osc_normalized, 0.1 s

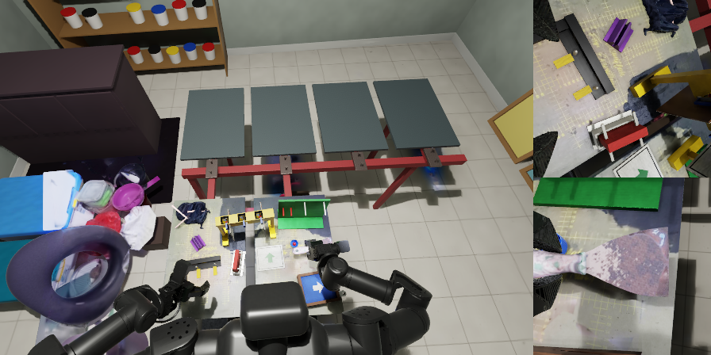R 359 -186 72, 26 15 -95, -95 -11 -28, 27. L 244 303 182, 45 -21 -87, -42 -91 0, 95. Camera 66 -2 1351, 48 0 -88, -4 -100 -2

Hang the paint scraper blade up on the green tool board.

[0.002, 0.004, 0.016, -0.053, -0.122, 0.144, 0.66, 0.000, 0.000, 0.000, 0.000, 0.000, 0.000, -1.00]
